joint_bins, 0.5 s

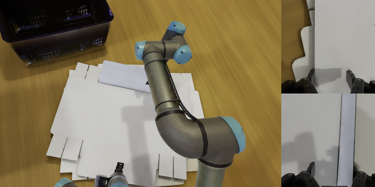R joints -86 -132 -60 -94 106 102, 697 -256 143, -27 26 -93, 94 -14 -31, 67. L joints -129 -94 -146 -12 99 66, 250 -85 42, 33 -7 -94, 92 -21 34, 63. Camera 136 -5 1114, 43 -18 -88, -8 -98 16

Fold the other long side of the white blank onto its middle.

128 128 128 128 128 128 195 131 135 134 115 127 130 181
